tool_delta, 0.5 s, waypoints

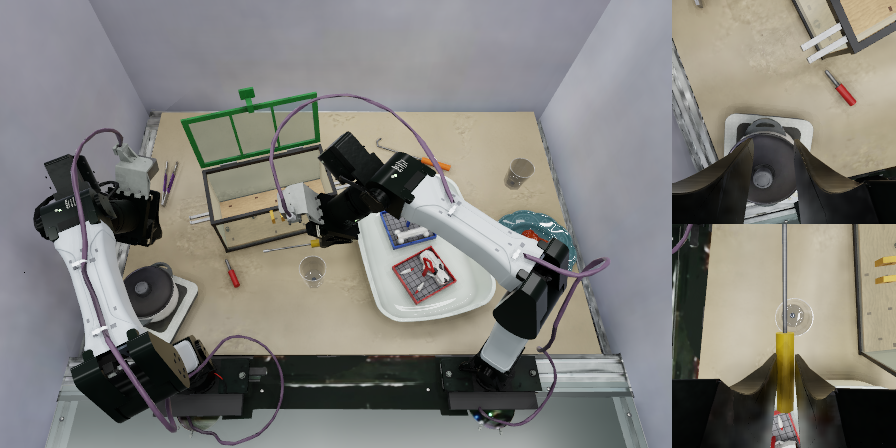R -26 739 361, -65 76 -10, -17 -2 98, 13. L -365 758 393, 13 82 55, 97 0 -23, 32. Camera 976, 0 88 47, 100 0 0

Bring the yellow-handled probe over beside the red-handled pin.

R511478651531499472487 L502500498501501501501
